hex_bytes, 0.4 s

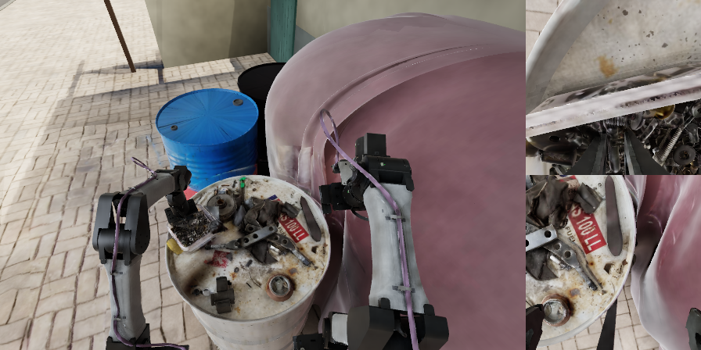R 199 536 415, -6 90 44, 100 2 9, 90. L -292 795 522, 0 100 -1, 88 0 48, 11. Camera 834, -1 72 70, 100 2 0

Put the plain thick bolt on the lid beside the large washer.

8008008008008008000008067F680080B7FE7F6FFF
